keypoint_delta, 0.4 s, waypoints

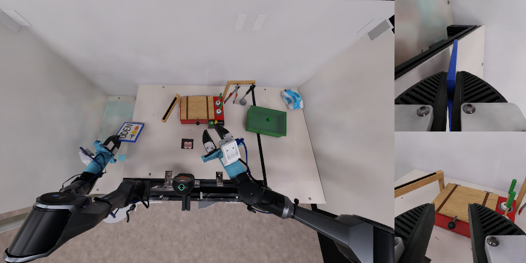R 65 463 138, -40 28 88, 91 -1 41, 35. L -410 609 139, 8 45 89, 7 -89 44, 7. Camera 691, 1 96 28, 100 -1 0

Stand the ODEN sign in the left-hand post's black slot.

R500500500504500502496500498 L498496502500507498500494504
